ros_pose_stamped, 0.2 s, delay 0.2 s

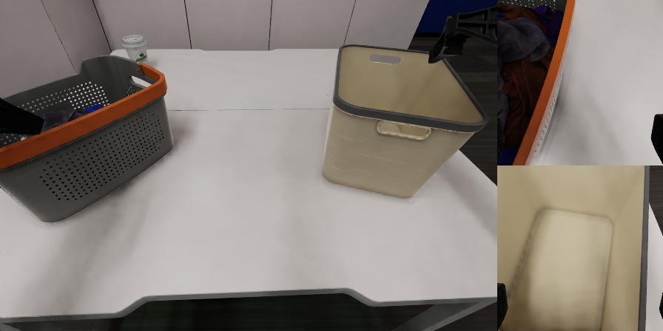R 366 -374 297, 71 -12 -69, -18 -98 0, 100. L 268 281 255, 58 -36 -73, -46 -88 7, 100. Camera -7 -17 424, 72 -3 -69, -3 -100 1
right_pose: {position: {x: 0.3657, y: -0.3741, z: 0.2974}, orientation: {x: 0.915, y: -0.082, z: 0.393, w: 0.033}}
right_gripper: {position: 0.0998}
left_pose: {position: {x: 0.2685, y: 0.2811, z: 0.2548}, orientation: {x: 0.906, y: -0.208, z: 0.348, w: 0.121}}
left_gripper: {position: 0.0998}

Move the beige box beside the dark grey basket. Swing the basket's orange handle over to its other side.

right_pose: {position: {x: 0.4064, y: -0.4400, z: 0.2771}, orientation: {x: 0.907, y: -0.152, z: 0.386, w: 0.066}}
left_pose: {position: {x: 0.3177, y: 0.2998, z: 0.2741}, orientation: {x: 0.858, y: -0.248, z: 0.430, w: 0.131}}
